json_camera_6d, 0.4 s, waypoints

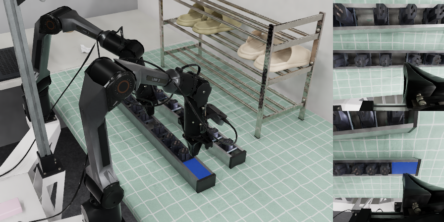R 80 115 1069, 3 82 57, 52 47 -71, 0. L -54 2 1250, 21 79 57, 51 41 -76, 0. Camera 777, 0 -84 -54
{"right": {"position": [0.080, 0.115, 1.069], "rotation": [0.855, -0.313, 0.413, 0.518, 0.471, -0.714], "gripper": 0.000}, "left": {"position": [-0.054, 0.002, 1.250], "rotation": [0.834, -0.454, 0.315, 0.509, 0.411, -0.756], "gripper": 0.000}}

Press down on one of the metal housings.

{"right": {"position": [0.084, 0.132, 1.080], "rotation": [0.848, -0.285, 0.448, 0.530, 0.461, -0.711], "gripper": 0.000}, "left": {"position": [-0.051, 0.010, 1.253], "rotation": [0.829, -0.458, 0.322, 0.518, 0.409, -0.751], "gripper": 0.000}}
